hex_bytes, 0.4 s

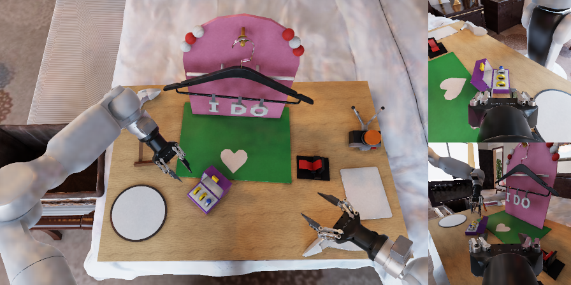R 245 823 183, -68 35 64, 69 0 73, 77. L -115 916 298, 53 70 -49, -69 1 -73, 42. Camera 1077, -2 91 41, 100 2 0

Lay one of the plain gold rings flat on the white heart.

8008008008008008003B57F27FE87B7F380480B95F
